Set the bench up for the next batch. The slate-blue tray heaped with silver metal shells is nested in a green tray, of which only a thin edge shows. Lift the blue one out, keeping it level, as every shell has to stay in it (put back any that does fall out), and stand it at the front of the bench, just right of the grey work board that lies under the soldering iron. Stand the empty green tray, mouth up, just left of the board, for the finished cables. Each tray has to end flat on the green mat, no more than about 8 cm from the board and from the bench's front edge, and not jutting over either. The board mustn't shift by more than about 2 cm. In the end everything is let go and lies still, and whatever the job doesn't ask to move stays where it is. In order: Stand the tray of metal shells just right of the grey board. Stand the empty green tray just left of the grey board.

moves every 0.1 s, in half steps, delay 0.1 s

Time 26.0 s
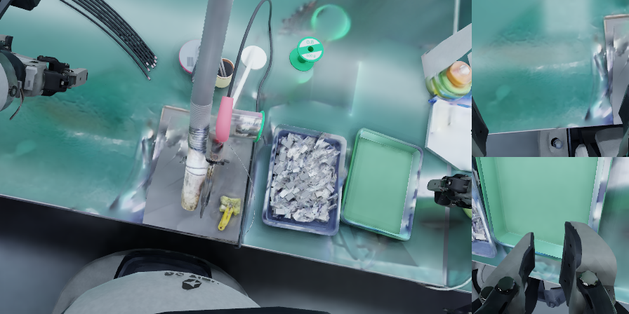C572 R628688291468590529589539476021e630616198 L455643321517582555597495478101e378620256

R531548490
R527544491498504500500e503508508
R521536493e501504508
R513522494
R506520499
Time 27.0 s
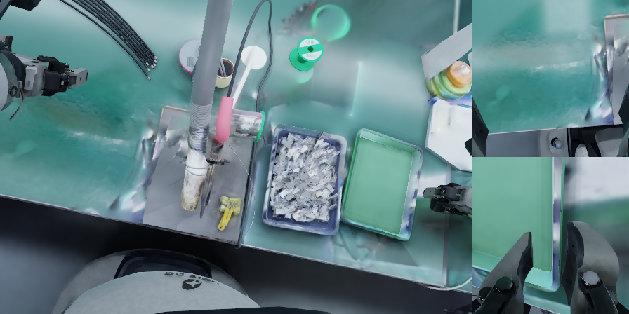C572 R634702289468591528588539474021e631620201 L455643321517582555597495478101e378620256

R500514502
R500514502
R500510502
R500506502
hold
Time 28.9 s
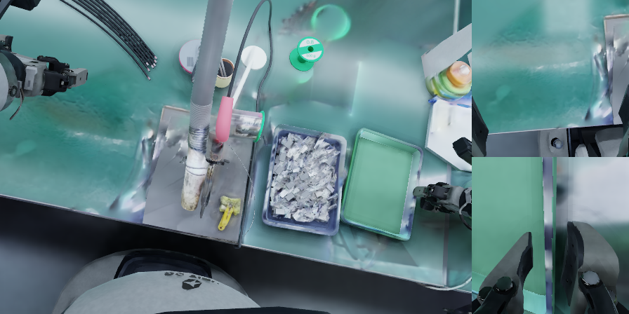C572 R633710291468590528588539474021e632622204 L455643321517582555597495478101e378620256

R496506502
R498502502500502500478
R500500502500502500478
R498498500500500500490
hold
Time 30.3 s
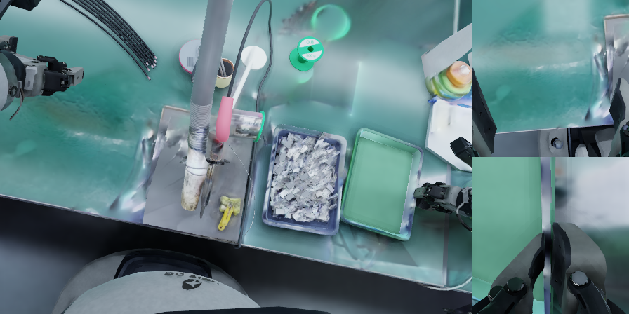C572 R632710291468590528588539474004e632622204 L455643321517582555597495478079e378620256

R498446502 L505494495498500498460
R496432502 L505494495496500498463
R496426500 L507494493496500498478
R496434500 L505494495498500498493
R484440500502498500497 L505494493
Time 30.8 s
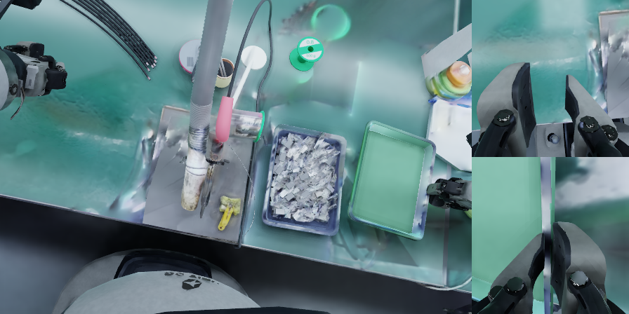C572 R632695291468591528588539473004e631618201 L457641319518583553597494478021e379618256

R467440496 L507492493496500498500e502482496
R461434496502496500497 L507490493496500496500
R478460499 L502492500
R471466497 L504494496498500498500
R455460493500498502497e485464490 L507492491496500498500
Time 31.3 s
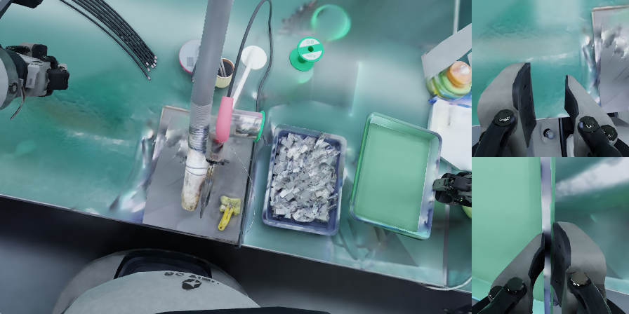C572 R625682290468590528589539475004e629613197 L458640318519584551597491477021e379615256

R447448494e481454488 L511488491494500497500
R471470495 L507492495e501480494
R469468496500496498497 L505492495498500498500
R457458495 L507490491496500498500
R447446496502496500497 L511488489494500497500
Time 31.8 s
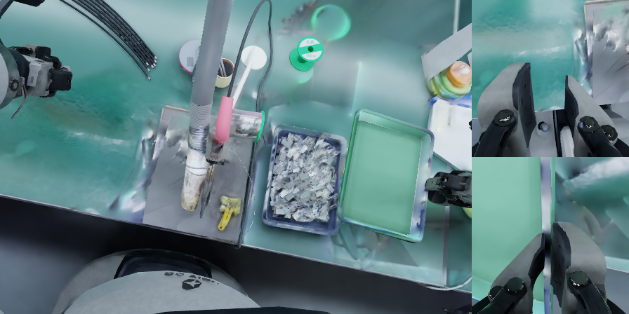C572 R615673289467590527589540477004e626606195 L460638316521586547597489477021e380612256

R467468496 L507490493
R467468496e483470496 L507488493498500496500e501480494
R455458495500496500497e477462495 L513486488494500497500e503474494
R451448494 L511484491494500497500
R469468496 L507490493
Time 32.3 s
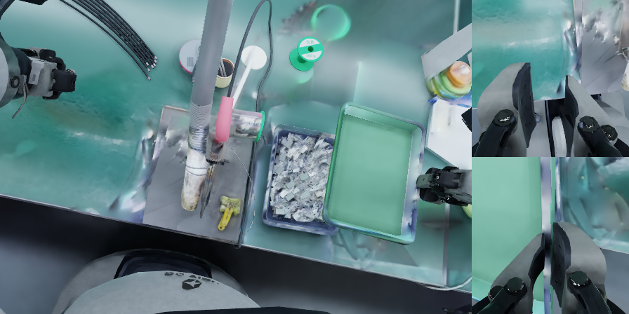C572 R603662287466590527589540479004e622599193 L463635313524587542596485478021e381608256

R468468498502496500497 L507490491496500496500
R455458495 L513486486494500497500
R447446494500496498497e471462495 L516482486494500497500e507472495
R467466496e476466499 L511488491e505472489
R468470498 L507484493496500496500
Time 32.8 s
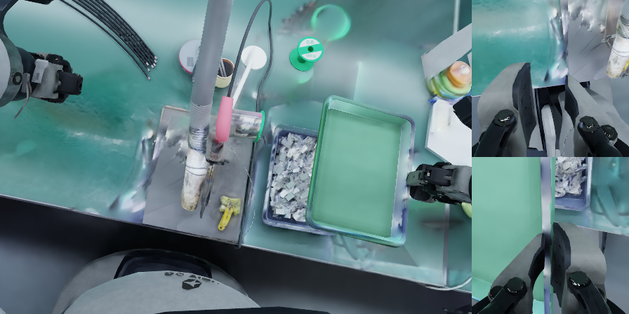C572 R593651286466590526590539481004e617593192 L466632310526589538596481478021e383604257

R453460495500496500497 L514482484491500495500
R459462497 L515482488494500497500
R458466499 L518480484491502495500
R449464498502498500497 L522476479487502493500e511470493
R441464499e468468502 L524472479489500493500e511464491
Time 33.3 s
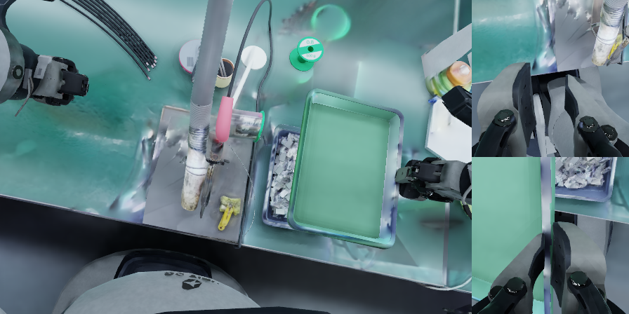C572 R581642285465590525590540483004e612587192 L471627305531591528594474479021e385600257

R440468501502496500497e466466504 L518472484491498495500
R440472503 L520474482489500493500
R438476503 L520476480489502493500
R434482506 L520476482489502495500e511474493
R434486506 L518478484491500495500e511470489
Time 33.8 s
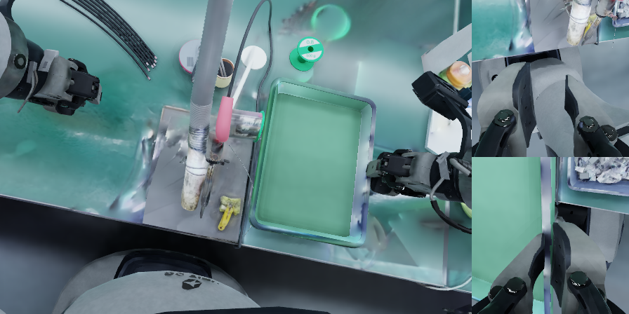C572 R565635285464590526590540484004e605580193 L476621300536591518592467481021e388594257

R434490506 L515482488493498495500
R432494508500496498497 L516486486491500495500
R433498510 L519494490492500497500
R433500512 L521504490494500497500e509482495
R433502512 L521514493496500496500e507482491
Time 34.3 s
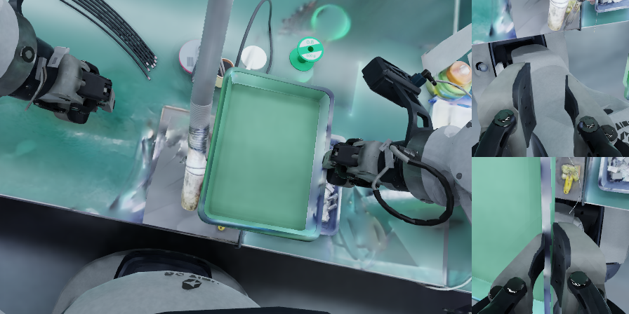C572 R548633287465590525591540485004e598575198 L481618296540591512591462483021e390590256

R431502512 L516518498498500500500
R437502511 L512522499
R449500510 L510520499
R459500507 L508516499e503488490
R476500505 L504510500e504480481
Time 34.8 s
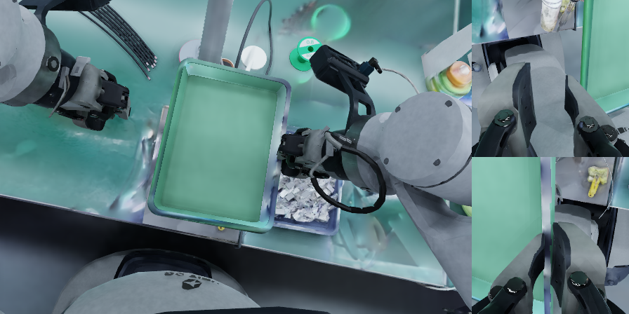C572 R534634290465590525591539485004e592571204 L484623296541591511591461483021e391588256

R480500504 L500508502
R479500507 L502508500
R478500505 L504508498
R483500506 L502508500e504482483
R485500506 L502508500e506478479
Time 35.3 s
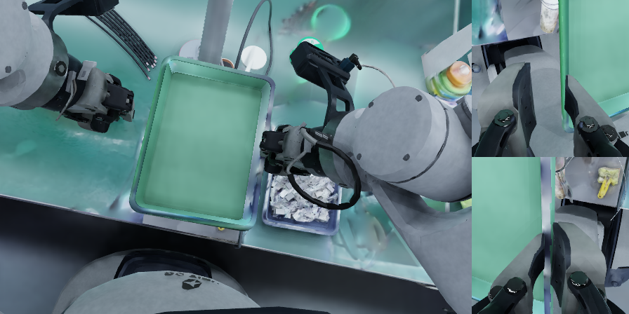C572 R529634290465590525591539486004e589570206 L485624296541591511591461483021e392586254

R486500504 L498506502
R486498504 L500506500
R486498504 L502504500
R488500503 L502504500e508482483
R492500503 L502504500e508482483
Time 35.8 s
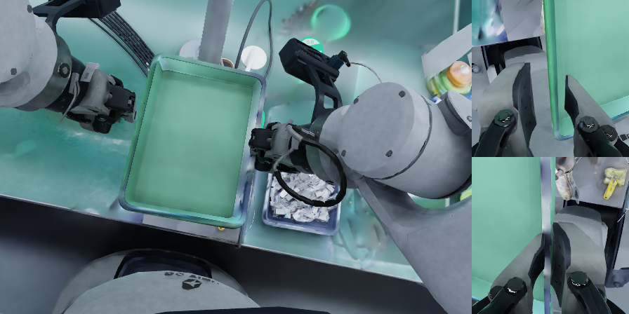C572 R526634291465590525591539486004e587570207 L485625296541591511591461483021e393583251

R496500502
hold
hold
hold
hold
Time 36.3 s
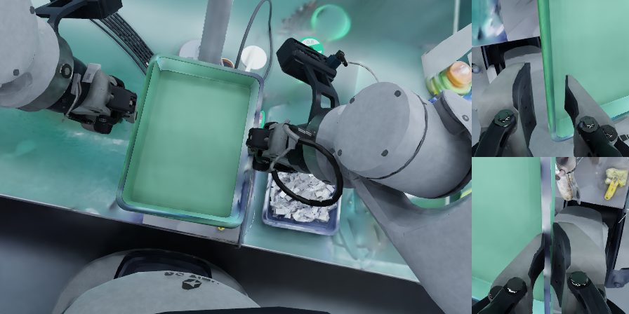C572 R526634291465590525591539486004e587569207 L485625297540591511591462483021e393581250

hold
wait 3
L504514498
L505524495498498500500
L505526493
L502514498e509484487
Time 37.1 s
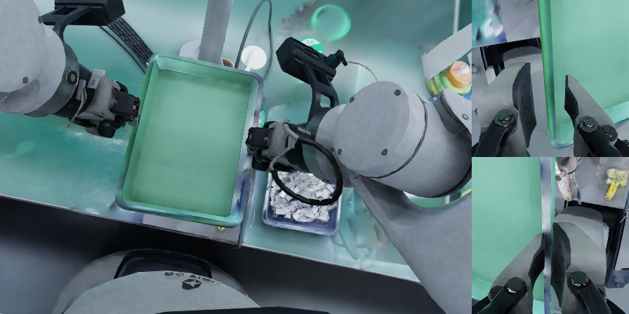C572 R526634291465590525591539486004e587569208 L486629296540591511591462485021e393581250

L502512500500498502500e510480483
L500512504
L504514500
L504514500
L504514500e513484488
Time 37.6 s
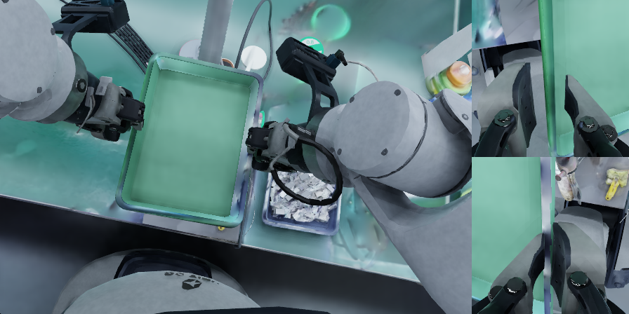C572 R526634291465590525591539486004e587569208 L487631296539591512591462485021e395579248

L504514500e514478484
L498510502
L498504500500500502480
L500500500500500500480
L500500500500500500491
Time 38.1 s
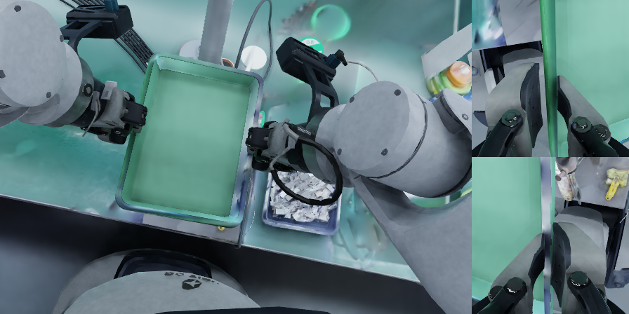C572 R526634291465590525591539486004e587569208 L488634296539591512592463485004e396577247

hold
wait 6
R500500500500500500515
R500500500500500500515
R500500500500500500511
hold
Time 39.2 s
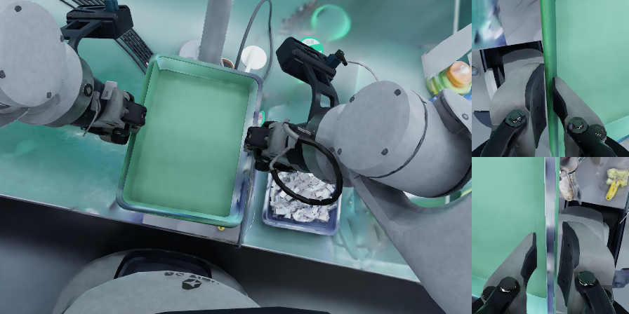C572 R525634291465590525591540486016e587569208 L488634296539591512592463485003e396577247

hold
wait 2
R506488497
R511476495
R525462493502502498505 L492500503
R537454492504502498505 L484500504e498494482
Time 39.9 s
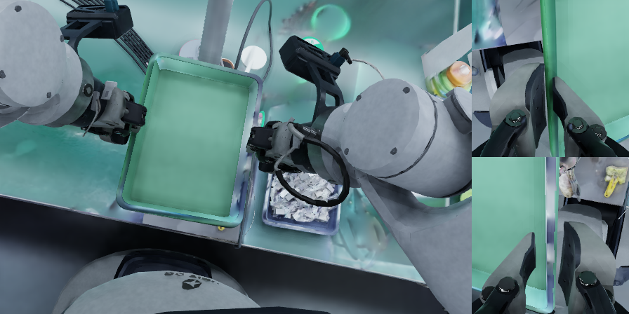C572 R528630290466591524591538486019e587570206 L487634296539591512592463485003e395577246

R551478502509504493514 L467500508e487502477
R558508511513506486512 L449500512
R556530512512504484518 L441500513
R554534512512504484513 L439500513500500498498
R554536512511504487519 L437502515
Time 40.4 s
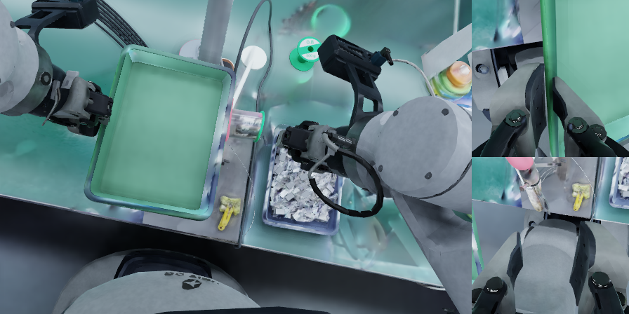C572 R540631292476591534594530486039e590570200 L476634299538592511592463485003e391581242

R554536512511504487513 L438504517
R554536512510504485519 L440510517500500498498
R554536512510502485513 L440516517
R554538512513502486519 L444526517
R553538510513504486513 L448532518
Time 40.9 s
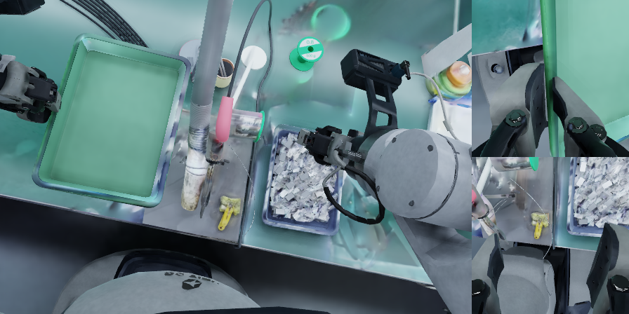C572 R554640296489589545597518487068e592572197 L460637303539591512592463484003e382591239

R552538510510504485518 L456542517
R552538512510504485513 L462548517
R552538510511504487519 L469554514
R552540510511504487513 L475558511
R547536509509504487516 L481562512
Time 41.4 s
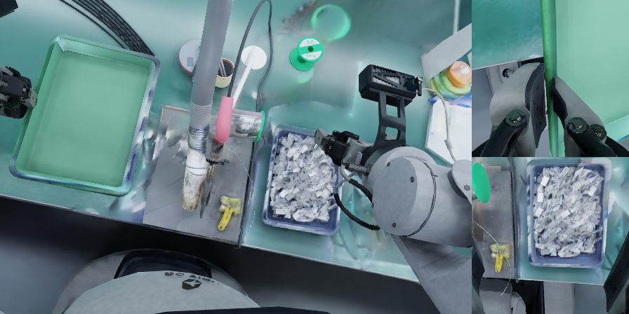C572 R567649301503584555599506485096e594573196 L449649308539591512591463484003e377601239

R543534507507504487510 L487564512
R526522501503502494506 L489566509
R508510497 L489568509
L491568509498500498498
L491568509
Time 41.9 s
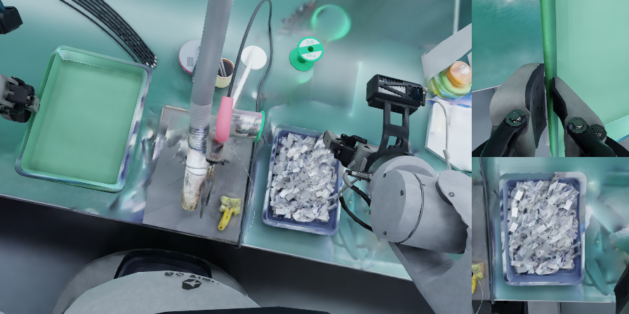C572 R574654302510581558599500483109e595573197 L446667312540591512591462484003e375609241

L489568509e499508508
L487570512498498500498
L487570510
L487570508
L489568507
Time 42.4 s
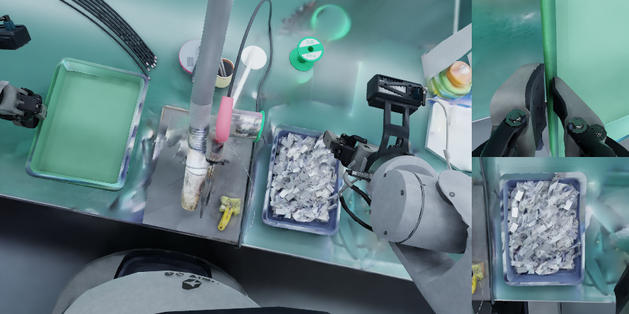C572 R574654302510581558599500483109e595573197 L443684316541590513591461485003e375611243

L491570505
L494542501
L496538496e503506512
L498538502e504504514
L498544498
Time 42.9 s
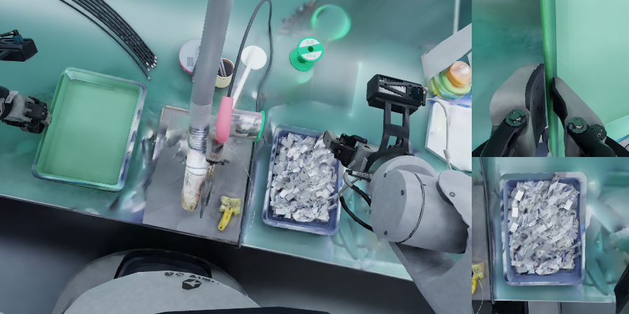C572 R574654302510581558599500483109e595573197 L442696317540591512591461485003e377610247

L498526500
L498520498
L500520500
L500522498
L500518498
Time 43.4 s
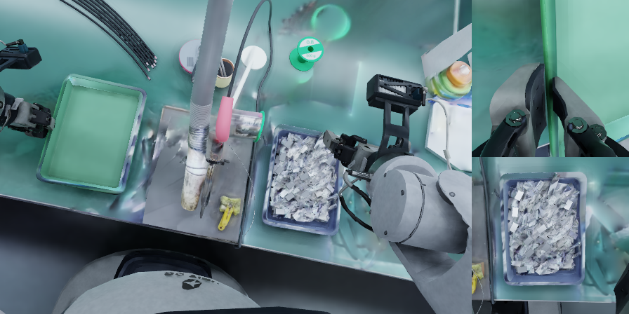C572 R574654302510581558599500483109e595573197 L442702317540591512591461485003e378610250

L500514500
L500512500
L500512500
L500512500
L500510500
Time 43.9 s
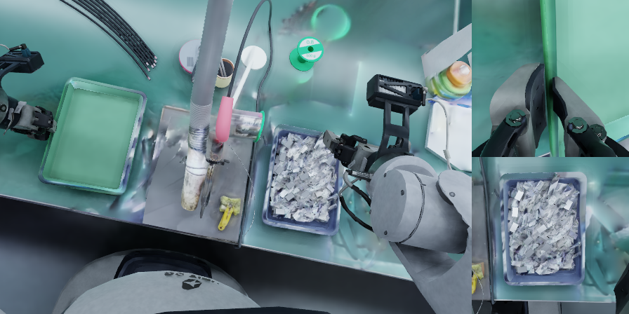C572 R574654302510581558599500483109e595573197 L442705317540591512591462485003e379609252

L500506500
hold
hold
hold
L500504500
L500510500
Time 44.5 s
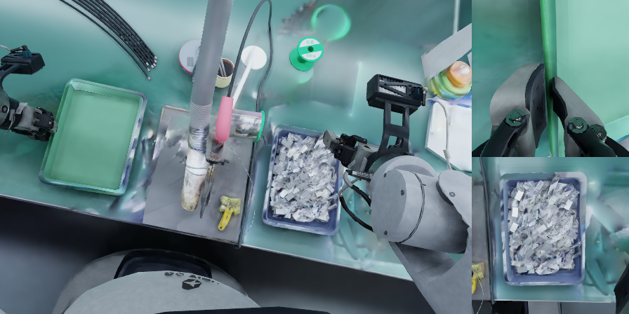C572 R574654302510581558599500483109e595573197 L442706317540591512591462485003e379609253

L500512498
L500512498
L500510500
L500510500
L500508500
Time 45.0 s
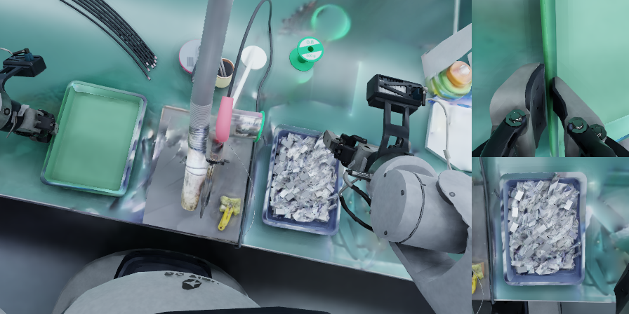C572 R574654302510581558599500483109e595573197 L442709317540591512591462485003e380609254

L500508498
L500508498
L500510498
L500500500
hold
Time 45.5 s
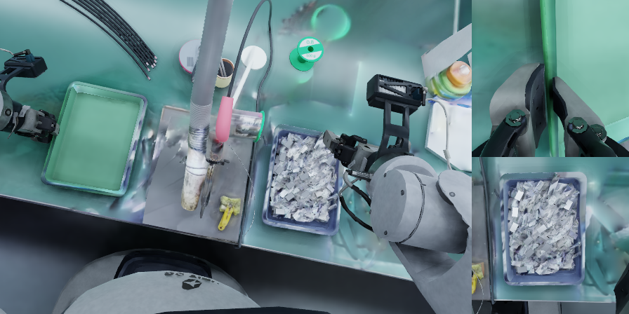C572 R574654302510581558599500483109e595573197 L442710317540591512591461485003e380609255

hold
hold
hold
L500500500500500500516
L500500500500500500516
L500500500500500500512
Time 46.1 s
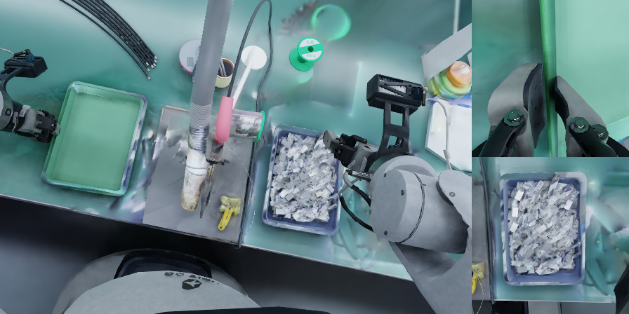C572 R574654302510581558599500483109e595573197 L442710317540591512591462485016e380609255

hold
hold
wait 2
L494486499
L487472495
L486446498504500502505
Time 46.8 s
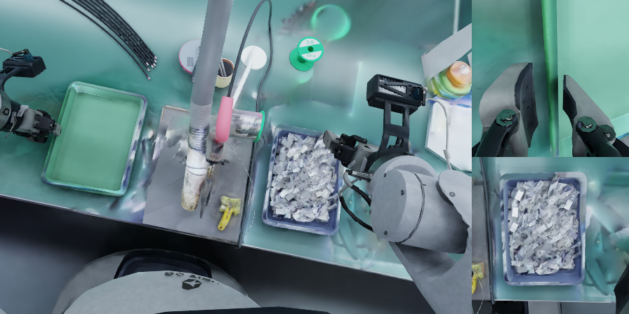C572 R574654302510581558599500483109e595573197 L440708316540591511591462485018e378612251

L486428500506498501505
L509404509519498506521e464594434
L528392515527496511519e477598454
L546378517533496510532
L548380517534500514523
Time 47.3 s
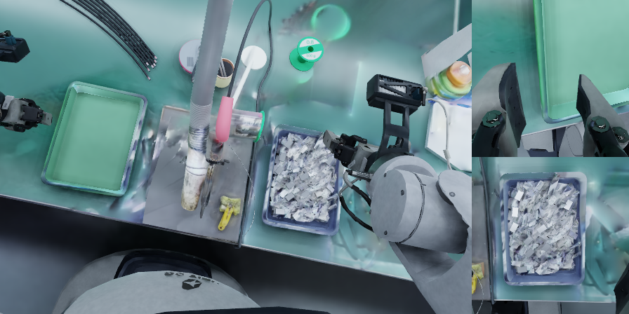C572 R574654302510581558599500483109e595573197 L440688317531592524595472484044e373622241

L544382513532500516534
L540384515532498518523
L536392514532498518531
L532400512530500519520
L527420509524500515521
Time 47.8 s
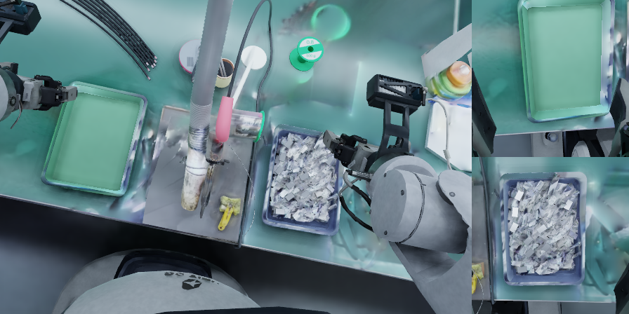C572 R574654302510581558599500483109e595573197 L451658321515585551598493482099e376607243

L523436507519500512512e521454512
L512466503509500507507e511482509
L504490500
hold
hold
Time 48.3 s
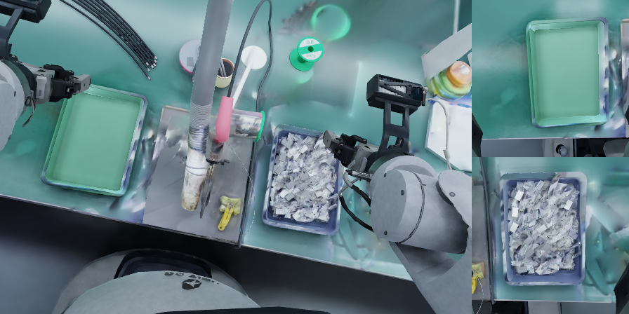C572 R574654302510581558599500483109e595573197 L453650322510581558598500482110e380599245

hold
hold
hold
hold
hold
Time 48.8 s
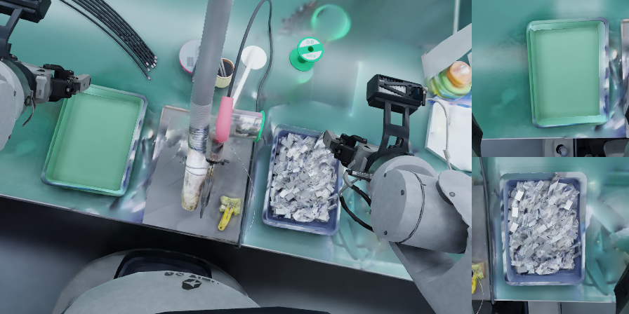C572 R574654302510581558599500483109e595573197 L453650322510581558598500482110e380599245

hold
hold
hold
hold
hold
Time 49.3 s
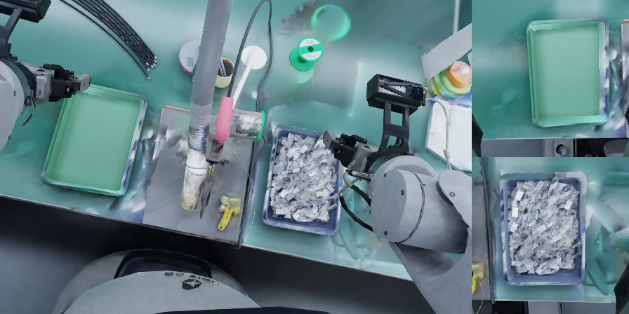C572 R574654302510581558599500483109e595573197 L453650322510581558598500482110e380599245

hold
hold
hold
hold
hold
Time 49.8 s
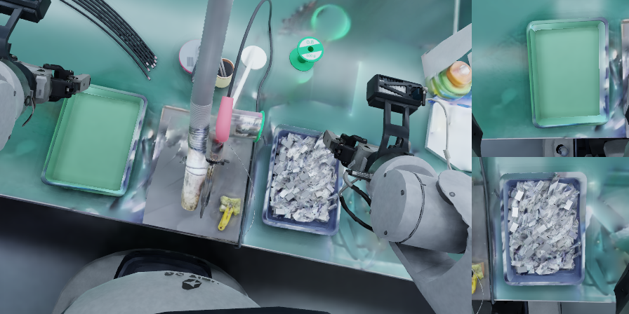C572 R574654302510581558599500483109e595573197 L453650322510581558598500482110e380599245

done
